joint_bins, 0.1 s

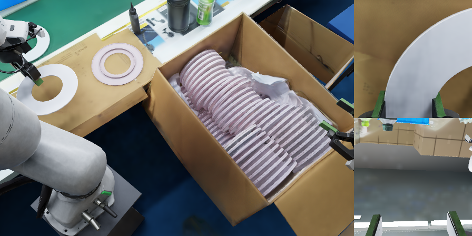R joints -16 17 6 -131 84 89 26, 504 -124 257, 9 100 0, -99 9 -14, 71. L joints 17 -5 56 -151 3 140 68, 128 672 102, 0 -15 -99, 7 -99 15, 49. Camera 35 -7 863, 33 26 -91, 62 -78 0

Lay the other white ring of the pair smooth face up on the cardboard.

128 128 128 128 128 128 128 201 129 133 128 128 121 132 134 27
